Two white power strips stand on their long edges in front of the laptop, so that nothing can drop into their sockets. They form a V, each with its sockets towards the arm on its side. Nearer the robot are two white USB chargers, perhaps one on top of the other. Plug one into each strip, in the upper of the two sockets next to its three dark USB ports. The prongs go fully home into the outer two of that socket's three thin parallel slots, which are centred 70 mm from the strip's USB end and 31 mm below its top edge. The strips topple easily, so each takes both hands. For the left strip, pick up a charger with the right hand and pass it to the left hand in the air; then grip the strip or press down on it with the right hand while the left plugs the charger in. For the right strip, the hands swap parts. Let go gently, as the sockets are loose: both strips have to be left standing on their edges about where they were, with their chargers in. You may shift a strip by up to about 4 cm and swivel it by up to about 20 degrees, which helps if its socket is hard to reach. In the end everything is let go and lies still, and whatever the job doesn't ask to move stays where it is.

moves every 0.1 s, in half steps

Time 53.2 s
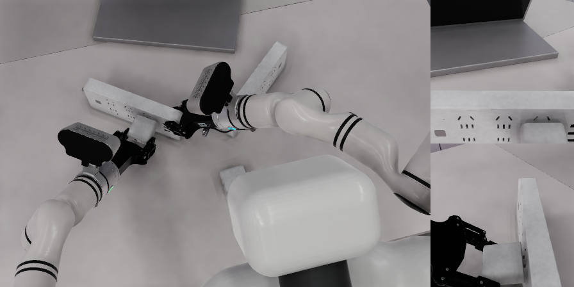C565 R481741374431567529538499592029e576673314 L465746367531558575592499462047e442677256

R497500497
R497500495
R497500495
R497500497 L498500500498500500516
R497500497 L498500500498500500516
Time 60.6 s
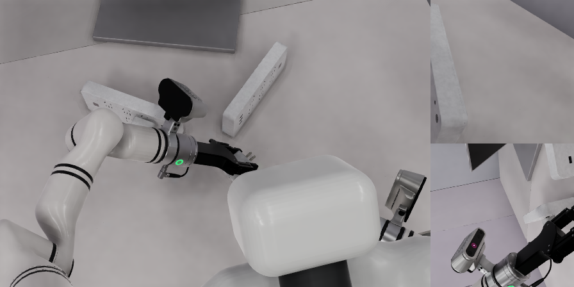C565 R525709326415515550502597474062e608666242 L519735349573567516553460425047e446668285

R495500503 L500474502470464462490
R495500505 L500474502470462462490
R495500505 L500474502470462464490
R493500502 L498476501470464464490e494516464
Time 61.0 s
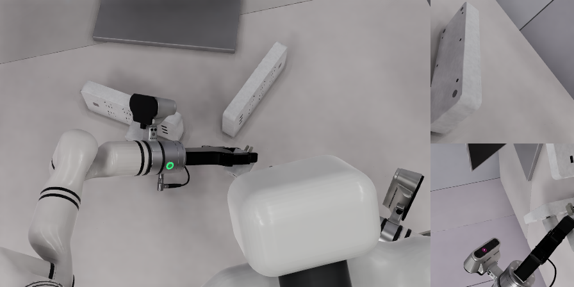C565 R524709327415515550502597475062e608667242 L518729350584548525554429455047e446673278

R493500502e511500507 L500472502472464462490e497518460
R495500505e512500509 L495476505472464462490
R497500505 L495474505472464462490
R495502503 L497472505470462462490
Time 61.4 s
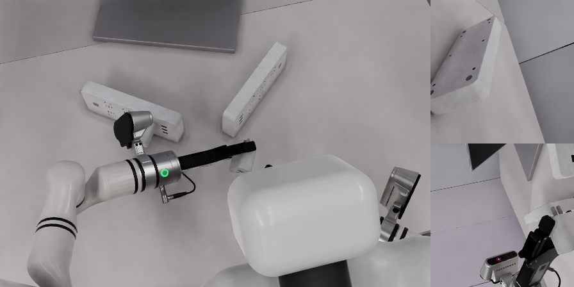C565 R523709327415515550502597475062e609667243 L518724351586533539541410484047e447677269

R496500501 L497472505472462462490
R495500503 L497472505472464462490
R495500505 L497472505472464462490
R493500504 L497472505473464465490e513512435
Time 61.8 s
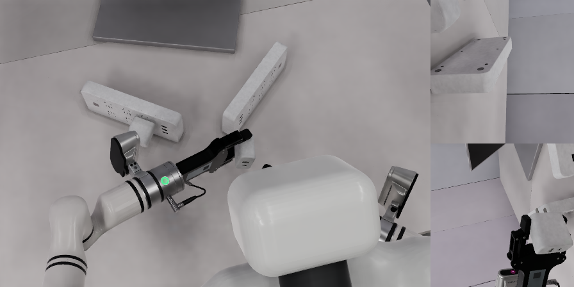C565 R522709328415515550502597475062e609667244 L517719352581520555516402512047e452681257

R495500503 L497476503473466467490e511506437
R496500501 L493482502481474477490
R498500501e511498507 L493488502487482485490
Re511498507 L500492500494492490490
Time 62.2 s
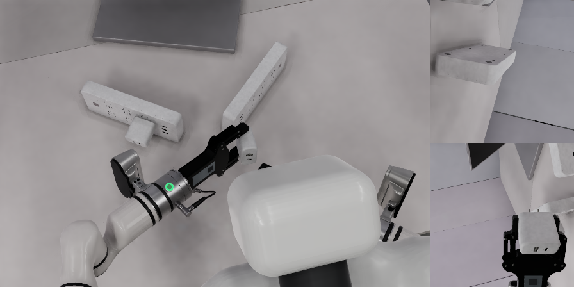C565 R522709328415515550502597475062e609668244 L517716352574516565498403526047e454682249

hold
Le489498502
Le489498502
hold
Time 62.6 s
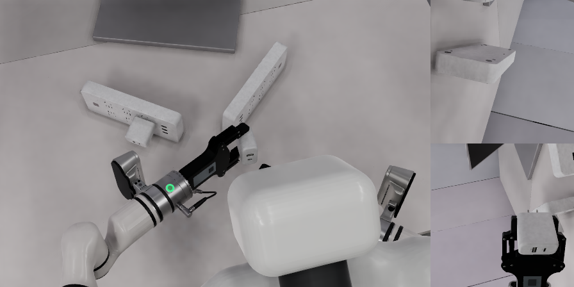C565 R522709328415515550502597474062e610667245 L517716352574516566497403526047e453681248

hold
hold
hold
hold
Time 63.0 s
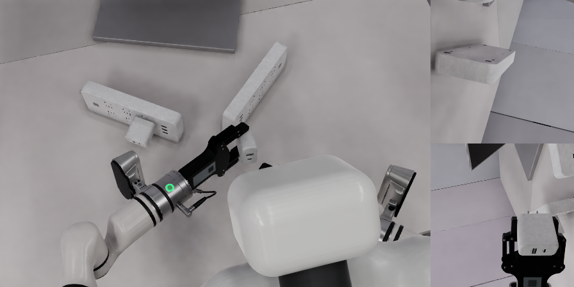C565 R522709328415515550502597475062e610668245 L517715352574515566497403526047e453681248

hold
hold
R497506514
R493510527
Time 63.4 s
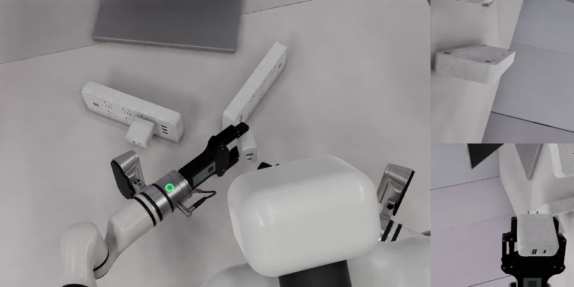C565 R521710329415515550502597475062e610669247 L517715352574515566497403526047e453681248

R489516553
R484518568
R477514560
R473508545
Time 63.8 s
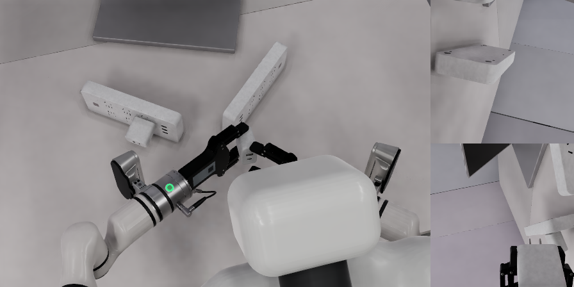C565 R518713340415515550502597475062e609674256 L517715352574515566497403526047e453681248

R479506528
R485504519
R494504509500500500472e505502515
R499502506500500500472e508500510
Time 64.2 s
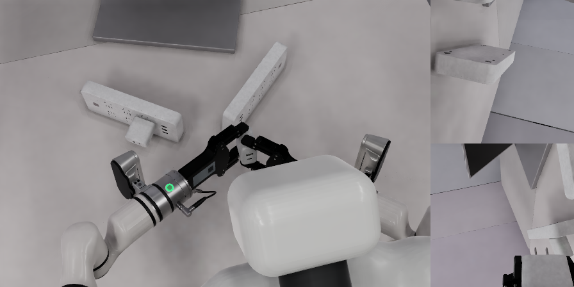C565 R515713344415514550502597475053e608676260 L517715352574515566497403526047e453681248

R502504500498500500481
R502502500500500500487
R502502500500500500487
R500500500500500500487
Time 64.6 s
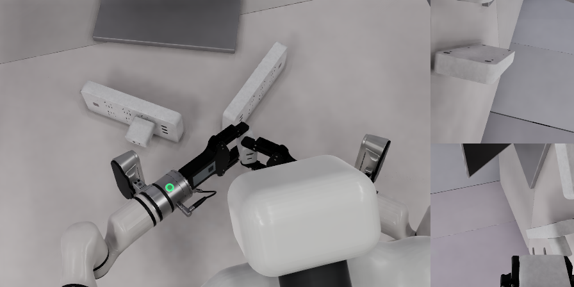C565 R515714344415515550502597475048e609676261 L517715352574515566497403526047e453681248

hold
hold
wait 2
L500502500500500502516
L500502500500500502516
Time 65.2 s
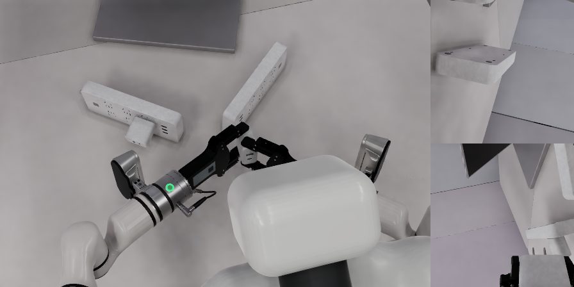C565 R515714344415515550502597475048e609676261 L517716352574516566498403526055e453681248

L500498500500500500512
hold
hold
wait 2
L491498494
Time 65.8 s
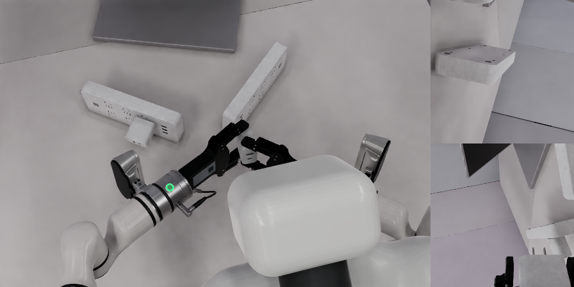C565 R515714344415515550502597475048e609676261 L517715352574516566498403526062e452681248

L483496486
R503506505503496495490 L469496476503502505500
R506510510509494490490 L460496470504502509500
R516522520520486476490 L466506488511508523500
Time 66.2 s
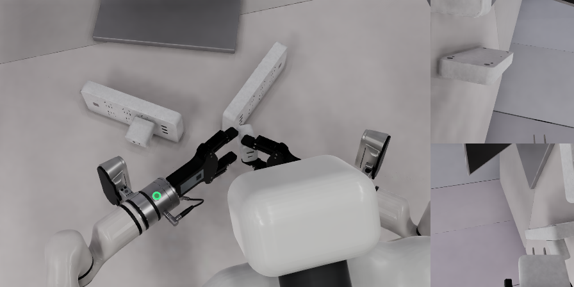C565 R516714345414517548508598480048e611676264 L511715348574518565503403523062e448680245

R522534528529478464490 L481516504518514537500e452482521
R527538535535474459490 L491518520524518545500e451482540
R526538537535472457490 L493520527525520549500
R526538537535472457490 L497520530525520551494
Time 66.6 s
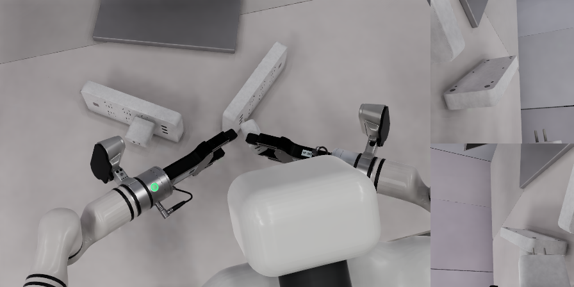C565 R520722351413531538536593506048e618674278 L509719351574532560535407506061e440676251

R528536540537474457490 L499518529527522552494
R528536538537474457490 L497518530527520550494
R528538538537472457490 L496518532527520550500
R528538540537472455490 L499518531527520552500
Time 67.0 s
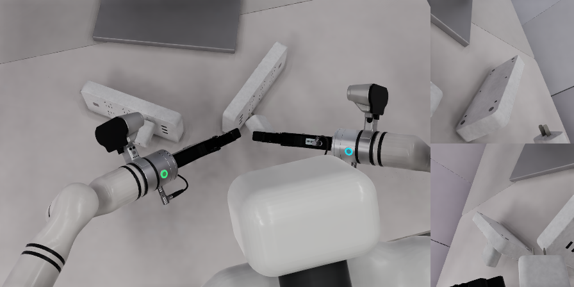C565 R526729358418547532557573537048e622669291 L509724356568547556564425484055e435672261

R530536540537474455490 L498516533527520552500
R528532540537474457490 L498514534529522552500
R529532544537474457490 L496514534529522550500e509494539
R529532544537472457490 L498514533527522550494e524506530
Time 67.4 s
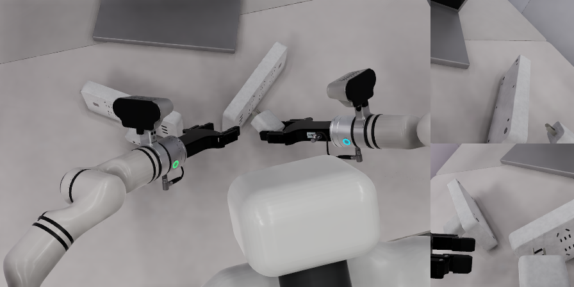C565 R531737365429563531565542564048e624663303 L508728362557559557582457463053e433669270

R530530546537472457490 L503518530525520549494
R527530543536474459490 L505514530526520547500
R525528543536474461490 L506514528524520545500
R519520531527482472490 L508510518517516533500
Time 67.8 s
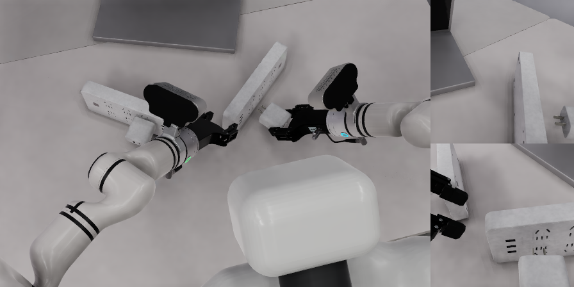C565 R536743372441573535559508581048e622659311 L507731368544566561585492447049e439671274

R511514521517488481490 L507508512511510521500
R504506509508494492490 L502504507506504510500
R501500506
hold
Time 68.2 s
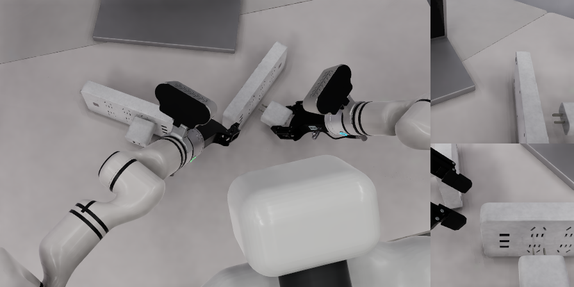C565 R537744374444574537556500583048e621660312 L508732369542566562583499445049e441672275

hold
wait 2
R500500502 L506510510
R499502504 L512520519
R494504507 L524530530
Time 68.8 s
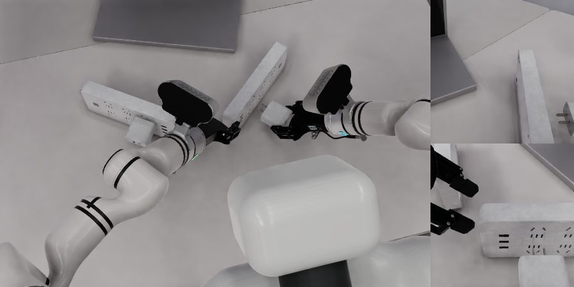C565 R537744374444574537556500583048e620660312 L509735372541567562583500445049e443672277

R490504508 L530538536
R486504507 L528530527
R487504509 L521516517
R490504508 L512506509500500500466
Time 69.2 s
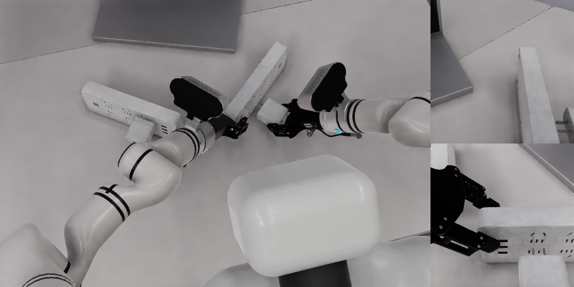C565 R534745376444574537556500583048e618660313 L513740377541567562583500445043e448671282

R493502504500498502490 L505502503500500500466
L502498500500500500477e494492509
L500498500500500500487e492492508
L498498501500502500487
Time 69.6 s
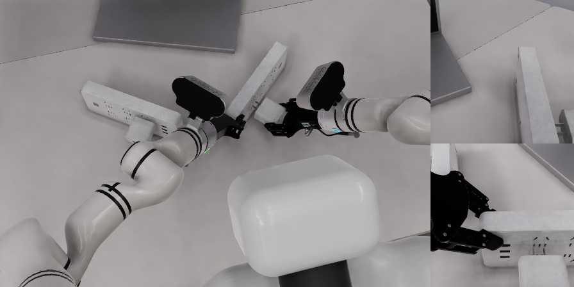C565 R534745376443574537555501583048e618660314 L513741377541567562583500444028e448671284

L500498502500500500487
hold
hold
hold
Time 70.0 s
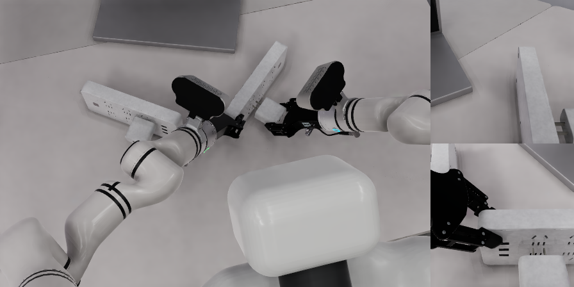C565 R534745376443574537555501583048e618660315 L513741377541567562583500445028e448670284

hold
R498500501
R495500503502500500490
R493500504
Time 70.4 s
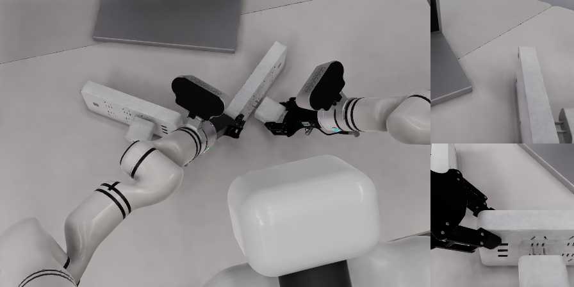C565 R533745377443574537555500583048e617660315 L513741377541567562583500445028e448670284

R493500502
R493500504
R493498504
R493498502
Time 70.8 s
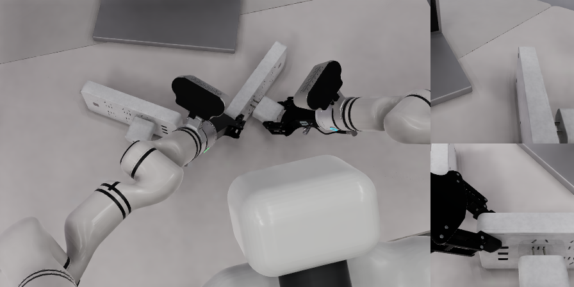C565 R533745377443573537555500583048e617660315 L513741377541567562583500445028e448670284

R495498503
R495498503
R493498504
R495500503
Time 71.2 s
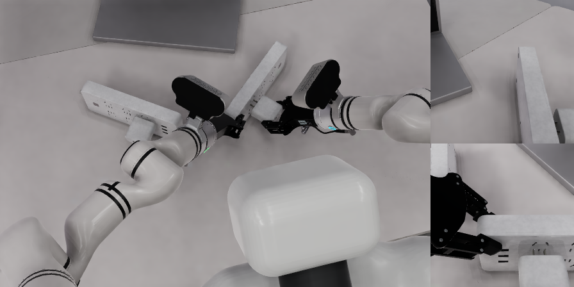C565 R532745378443574537555500583048e616661315 L513741377541567562583500445028e448670284

R496498501
hold
hold
hold
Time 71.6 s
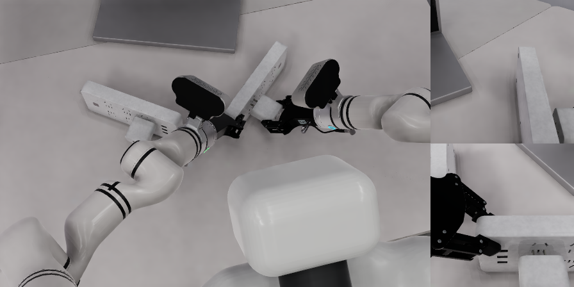C565 R532745378444574538555500583048e616661316 L513740377541567562583500445028e448670284

R496500501
R495500503
R492500506
R492500506
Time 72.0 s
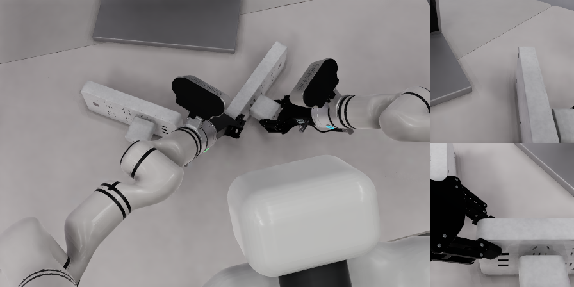C565 R531745378443573537555500583048e615661316 L513740377541567562583500445028e448670284

R492500506
R492500506
R492500506
R495500505
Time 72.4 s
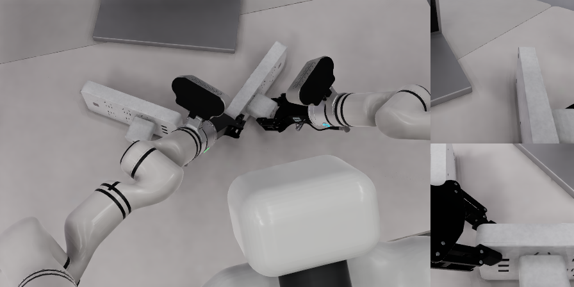C565 R530745379443573537555500583048e614661317 L513740377541567562583500445028e448670284

R497502503504498507490
R498506501509500514490
R500508500508504518490 L503502497
R500508500509504521490 L503502497
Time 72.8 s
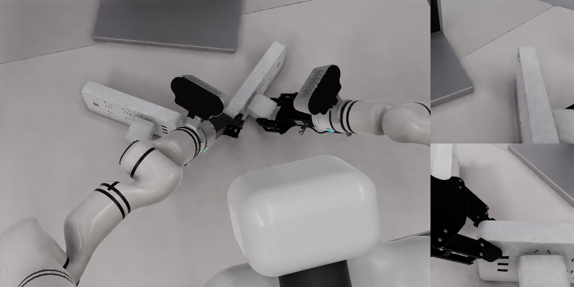C565 R529746380438567541553498585048e615663314 L513740377541567562583501445028e448670284

R499506498503506515490 L503500497
R499506496496508509490 L503502497
L505500497
L504500499
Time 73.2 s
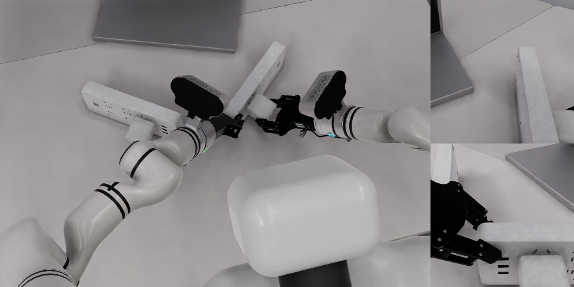C565 R529746380434562543555500584048e613668308 L512740377541567562583501445028e448670284

hold
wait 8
R500504500500500500516
R500504500500500500516
R500502498498500500513
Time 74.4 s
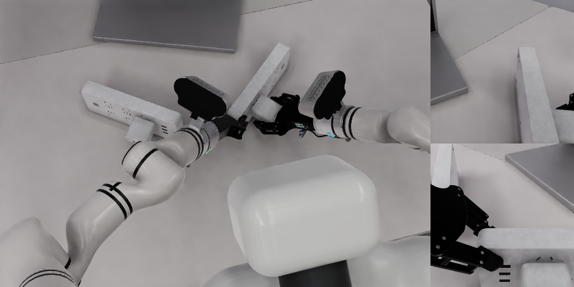C565 R529747380434562543555501583061e613668308 L515740376542567561583499444028e448670284

L489500504
L489502504
L491502504
L493502502
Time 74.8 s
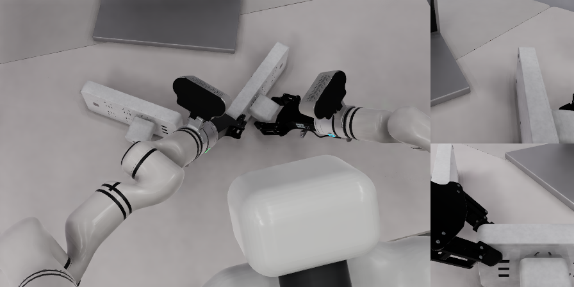C565 R529747380434562543555501584062e613668308 L514740377541567562583500444028e448670284

R502496499 L496500501500500500524
R507494496 L498500500500500500524
R517488490 L495498495500500502519
R526482486 L494496490
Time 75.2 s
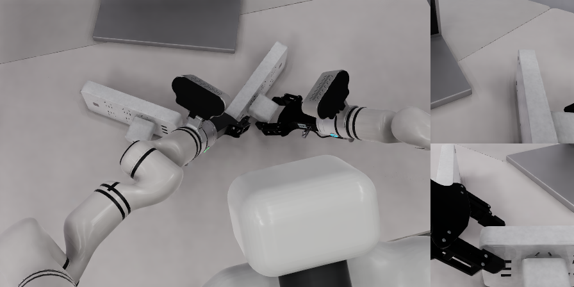C565 R530744378434562542555501584062e616666308 L513739377541566562583501444051e447670283

R540470479 L486486480
R551464475 L480478473e465496481
R550470479 L470468462e456494471
R541480485 L464460454
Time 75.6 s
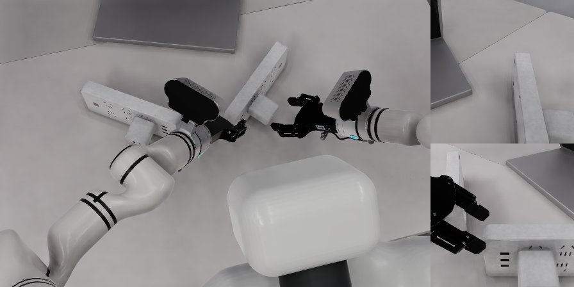C565 R537737374434562542555501584062e625660306 L510733371542566562583500444052e442670279

R521492491 L466468461
R509500496 L472478471
R505502497 L483492484
L491500494
